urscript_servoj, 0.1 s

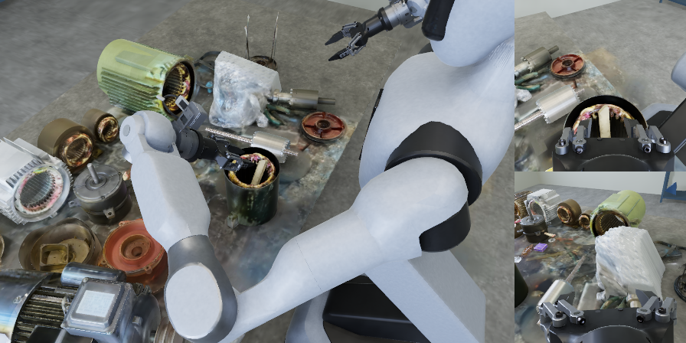R joints -130 50 109 121 52 -36 -56, 300 -451 289, 76 32 -56, 37 -93 -2, 90. L joints -3 -51 33 -88 -27 10 87, 380 -5 224, -43 -62 -66, -81 58 -2, 49. Camera 100 603 935, 25 -61 -75, -93 -38 0
servoj([-2.2723, 0.8735, 1.9028, 2.1069, 0.9051, -0.6227, -0.9695]) # right
rq_move(0) # right
servoj([-0.0518, -0.8848, 0.5787, -1.5416, -0.4685, 0.1763, 1.5224]) # left
rq_move(115) # left

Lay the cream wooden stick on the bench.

servoj([-0.1251, -0.9017, 0.6776, -1.5040, -0.5059, 0.1379, 1.5144]) # left
rq_move(127) # left
